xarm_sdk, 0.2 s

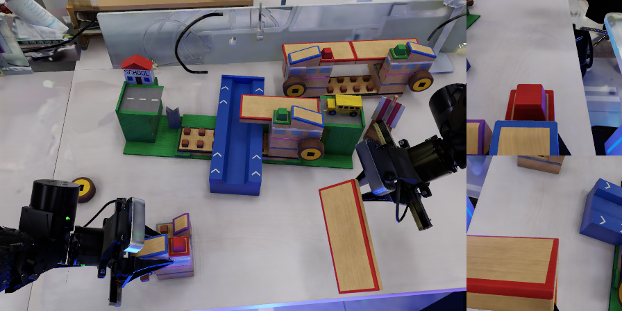R 295 -204 168, -4 71 -70, 96 21 16, 13. L 230 95 94, 8 -91 -40, -100 -9 1, 31. Camera -2 0 710, 56 -2 -83, -2 -100 1
right.set_servo_cartesian([294.9, -203.8, 168.1, 167.1, -44.0, 111.4])
right.set_gripper_position(130)
left.set_servo_cartesian([229.8, 94.7, 94.5, 179.1, -66.4, -84.0])
left.set_gripper_position(302)

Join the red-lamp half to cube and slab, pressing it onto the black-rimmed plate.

right.set_servo_cartesian([294.7, -204.0, 168.3, 167.1, -44.0, 111.4])
right.set_gripper_position(0)
left.set_servo_cartesian([230.0, 94.7, 94.5, 179.3, -66.4, -84.3])
left.set_gripper_position(0)
